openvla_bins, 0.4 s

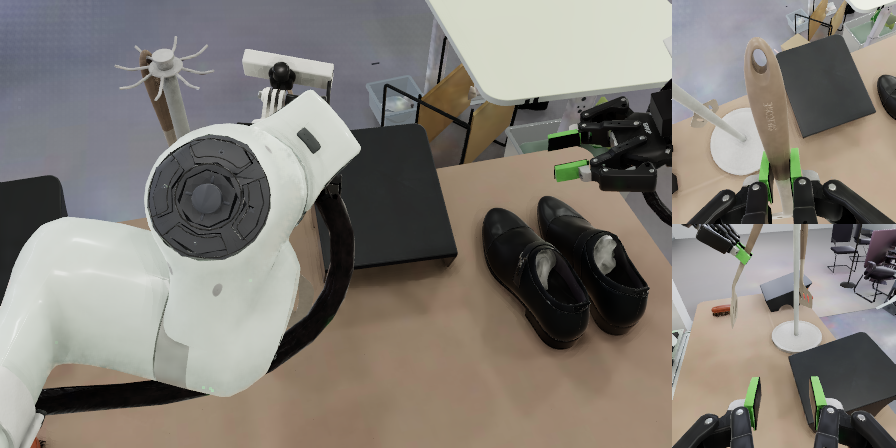R 271 -82 768, -95 17 26, 4 -76 65, 48. L -58 -45 691, 3 -9 100, 100 7 -3, 18. Camera 857, 0 -64 -76

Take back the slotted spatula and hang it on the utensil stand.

128 128 128 128 129 128 138 118 124 138 151 88 92 0
